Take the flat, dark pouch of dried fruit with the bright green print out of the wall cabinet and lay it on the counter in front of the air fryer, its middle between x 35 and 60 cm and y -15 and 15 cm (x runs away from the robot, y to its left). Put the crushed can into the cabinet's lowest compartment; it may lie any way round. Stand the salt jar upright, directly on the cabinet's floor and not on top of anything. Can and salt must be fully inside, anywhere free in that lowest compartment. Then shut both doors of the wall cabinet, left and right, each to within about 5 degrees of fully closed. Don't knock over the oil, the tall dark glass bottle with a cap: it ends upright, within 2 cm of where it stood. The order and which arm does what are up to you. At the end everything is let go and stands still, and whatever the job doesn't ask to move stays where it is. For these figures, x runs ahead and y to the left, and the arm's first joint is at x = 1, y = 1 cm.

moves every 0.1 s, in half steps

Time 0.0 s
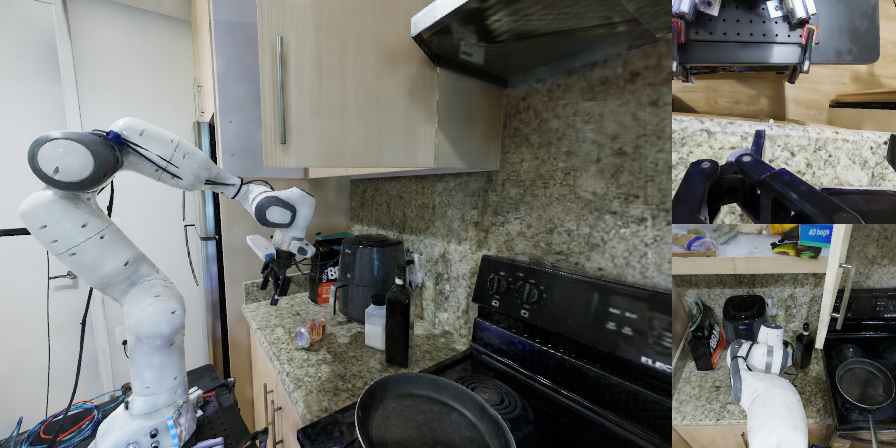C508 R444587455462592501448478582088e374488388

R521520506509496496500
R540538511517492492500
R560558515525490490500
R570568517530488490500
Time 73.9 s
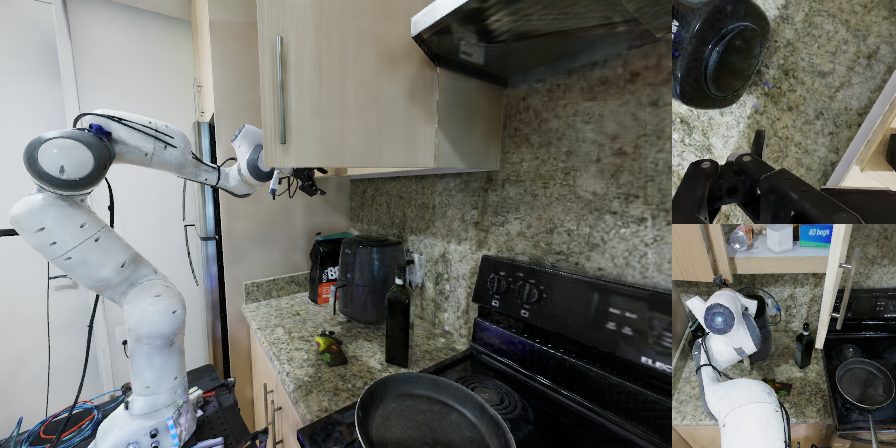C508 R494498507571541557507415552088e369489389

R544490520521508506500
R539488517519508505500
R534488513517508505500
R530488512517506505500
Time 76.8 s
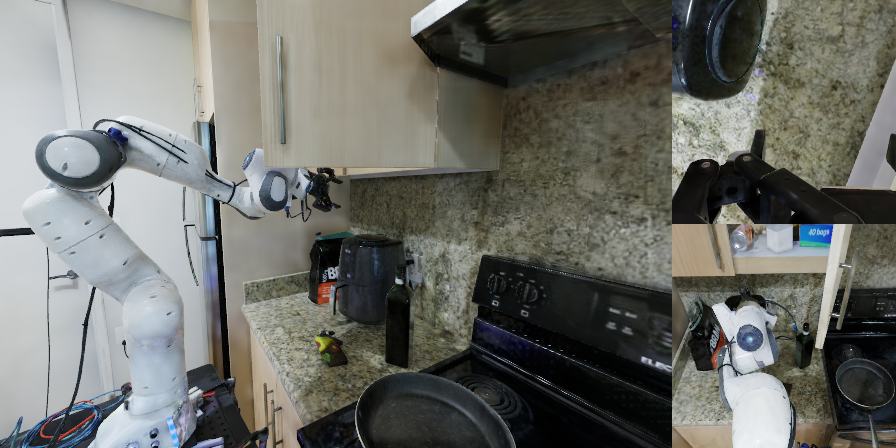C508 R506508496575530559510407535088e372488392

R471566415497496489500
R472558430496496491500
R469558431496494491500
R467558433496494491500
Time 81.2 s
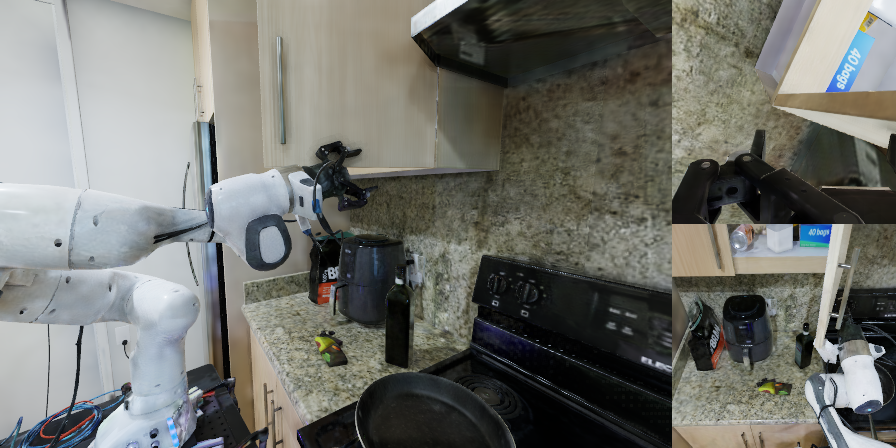C508 R519490411583479551464410523088e373520340

R484530610495488519500
R476532626494484521500
R476534618491484518500
R483536624492482521500
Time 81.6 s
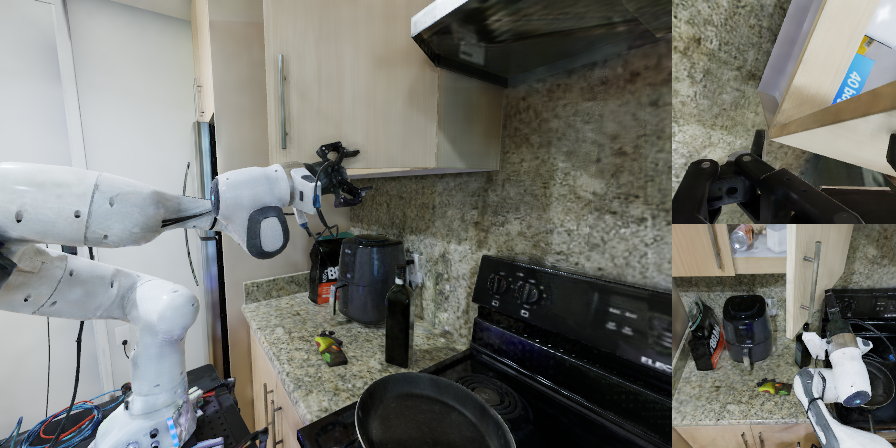C508 R518490422583485554469407521088e373514345

R490536628492480523500
R497536632493480525500
R499532616494482521500
R511530619494480521500
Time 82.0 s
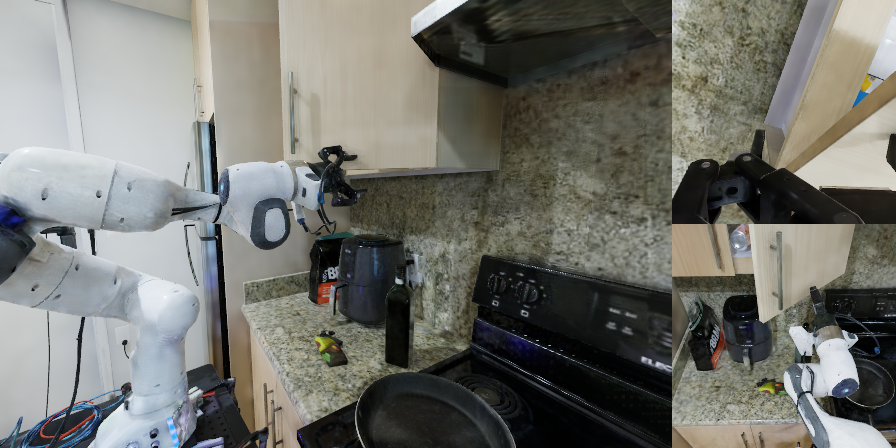C508 R517492435580492559475405521088e376510348

R521526620494480523500
R530522624493480525500
R526520609494482521500
R534520609494482521500
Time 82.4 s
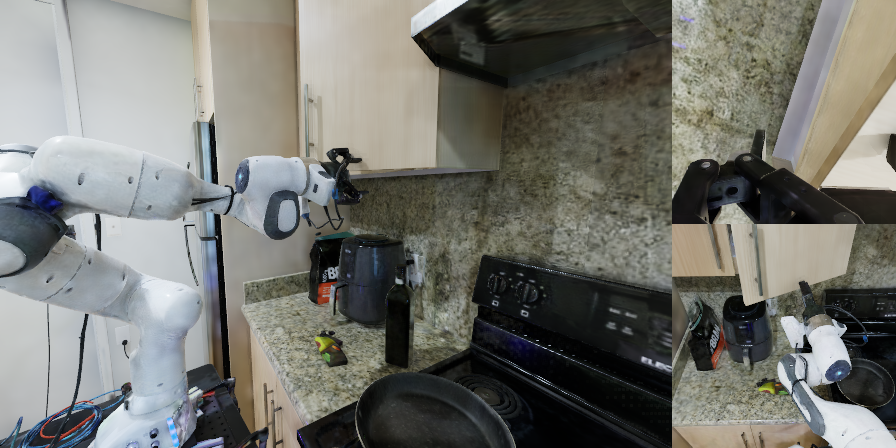C508 R521493447576499564482404520088e383506351

R541520609494482523500
R551520607495482526500
R562520606495480526500
R568520606495480526500
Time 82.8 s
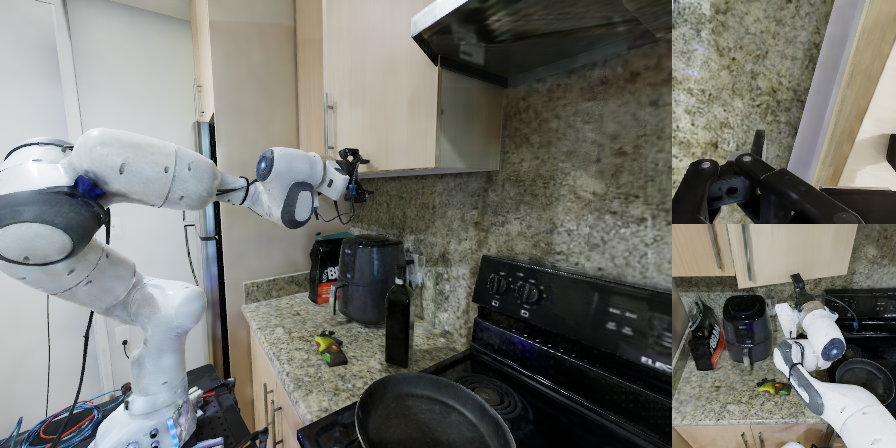C508 R527494459572506569490402519088e394503353

R552520583495484519500
R533518561494488515500
R517520538495492509500
R508520523496494507500
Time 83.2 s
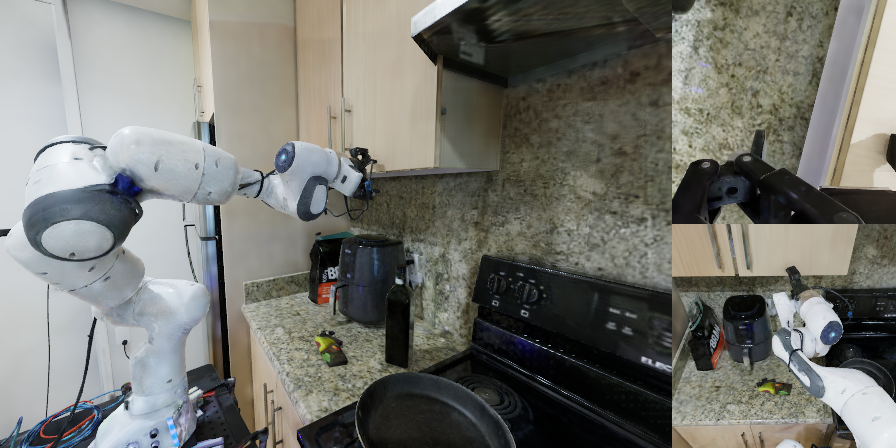C508 R532493466568510572493402519088e402503355

R504524516496494507500
R477530502496494507500
R455534490496494507500e462516473
R446536485496494507500
R432538483495494505500
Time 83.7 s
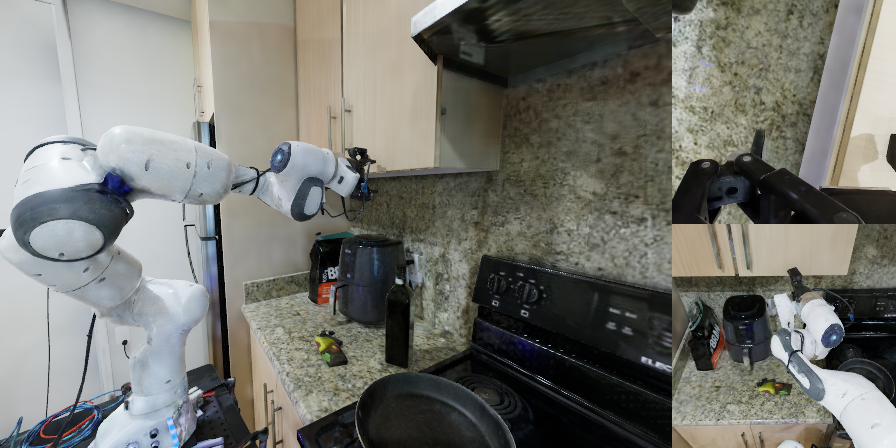C508 R530493463569510571495402518088e399503354

R427540486493492504500
R431540487495490505500
R436538491495490505500
R441536494495490503500
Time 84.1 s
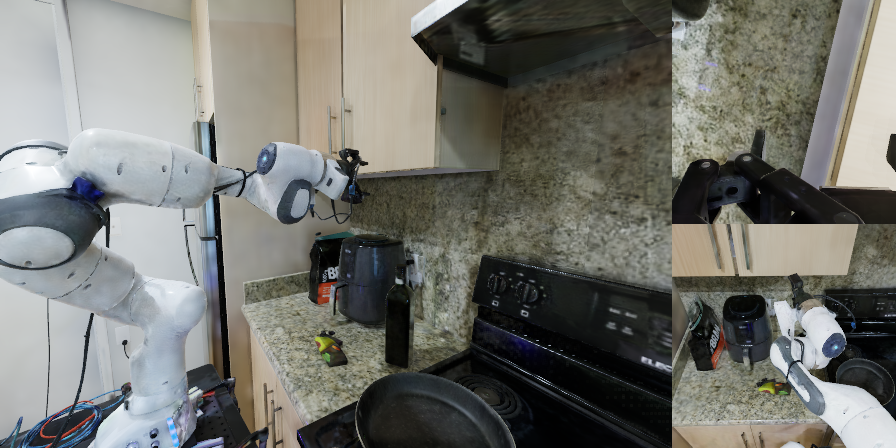C508 R524495459569511571496402519088e392505351

R449534498495490503500
R452534501493490502500
R455532504493492502500
R457530505493492502500
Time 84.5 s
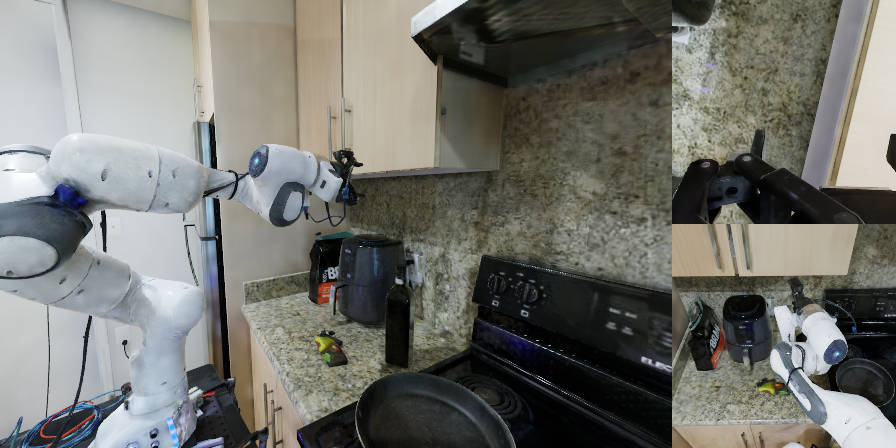C508 R520496457569510571496402518088e388507349

R460530503493492502500
R464530504493492502500
R469528506495492503500
R473526509493492502500
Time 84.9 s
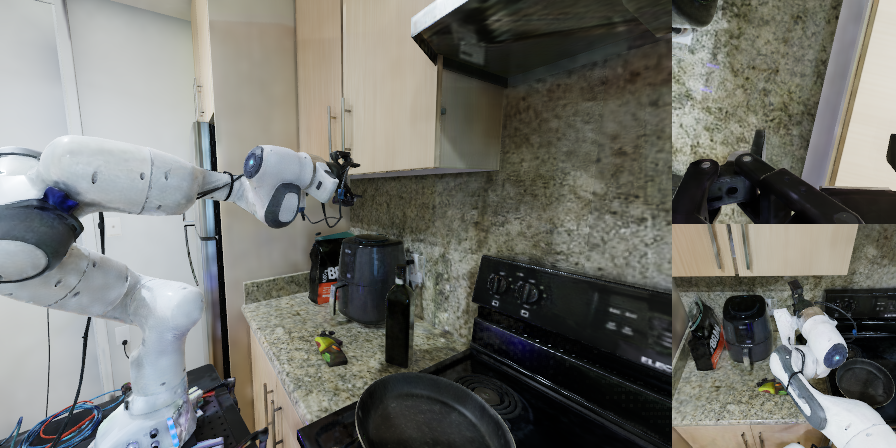C508 R518497456569510571495402518088e386508348

R476526512493492502500
R478526513493492502500
R478526513493492502500
R481520509495492503500
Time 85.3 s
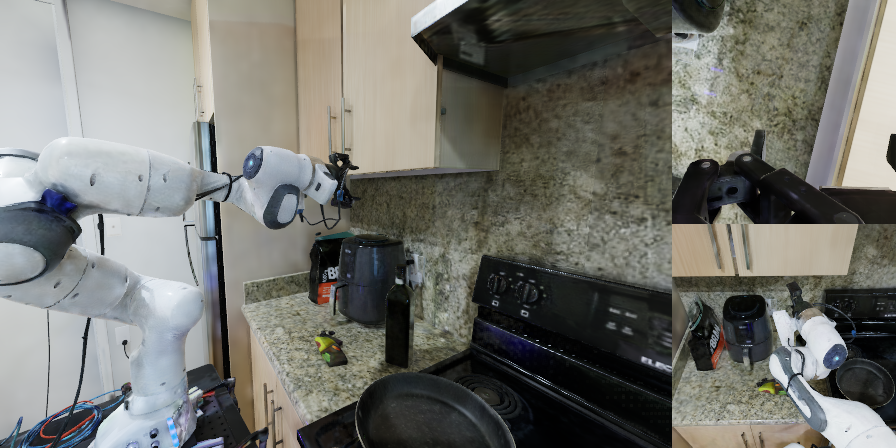C508 R517499457568512572496402520088e386508348

R486512506498494501500
R491504504
R495500503
hold
